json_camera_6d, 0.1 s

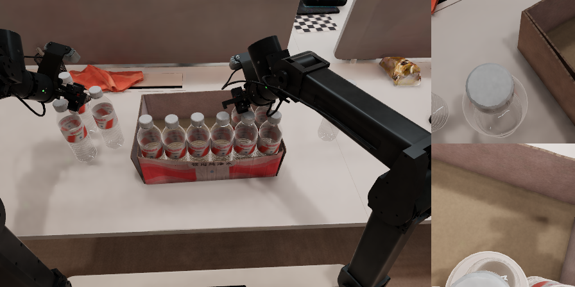R 76 -111 742, -27 4 96, 91 -31 26, 32. L -338 -119 705, 28 -3 96, 91 32 -25, 54. Camera 714, 1 -64 -77
{"right": {"position": [0.076, -0.111, 0.742], "rotation": [-0.306, -0.951, -0.046, 0.914, -0.307, 0.264], "gripper": 0.032}, "left": {"position": [-0.338, -0.119, 0.705], "rotation": [0.298, -0.948, -0.112, 0.914, 0.317, -0.253], "gripper": 0.054}}

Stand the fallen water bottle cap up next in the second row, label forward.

{"right": {"position": [0.076, -0.111, 0.744], "rotation": [-0.309, -0.950, -0.045, 0.915, -0.310, 0.258], "gripper": 0.050}, "left": {"position": [-0.338, -0.119, 0.705], "rotation": [0.298, -0.948, -0.114, 0.914, 0.318, -0.253], "gripper": 0.055}}
